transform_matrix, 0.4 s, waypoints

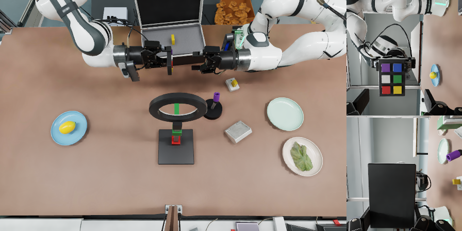R 349 -1 357, 0 100 0, 1 0 -100, 67. L 371 89 341, 0 -100 -5, 0 5 -100, 88. Camera 820 19 943, -33 -1 -94, 0 100 -1
right matrix: 1.000 0.010 -0.005 0.349 0.005 0.003 1.000 -0.001 0.010 -1.000 0.003 0.357; gripper: 0.067
left matrix: -1.000 0.003 -0.003 0.371 0.003 0.046 -0.999 0.089 -0.003 -0.999 -0.046 0.341; gripper: 0.088

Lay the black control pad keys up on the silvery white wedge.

right matrix: 1.000 -0.003 -0.006 0.351 0.006 0.006 1.000 0.001 -0.003 -1.000 0.006 0.354; gripper: 0.027
left matrix: -1.000 -0.011 0.020 0.376 -0.020 -0.008 -1.000 0.074 0.012 -1.000 0.008 0.356
